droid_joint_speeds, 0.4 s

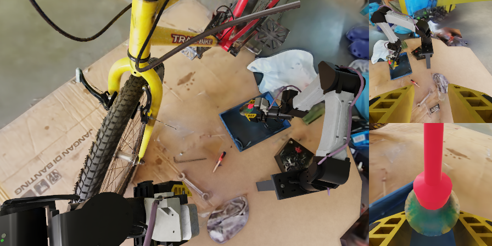R joints -23 168 68 19 -61 -88, 352 -454 114, 42 77 -48, 90 -41 13, 45. L joints -86 93 86 -22 8 4, 10 -34 642, -8 -87 -48, -100 9 1, 42. Camera 38 1 1061, 30 -14 -94, -19 -98 9

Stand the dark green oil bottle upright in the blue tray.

[-0.04, 0.09, 0.12, 0.00, 0.01, 0.05, 0.60, 0.00, 0.00, 0.00, 0.00, 0.00, 0.00, 0.56]
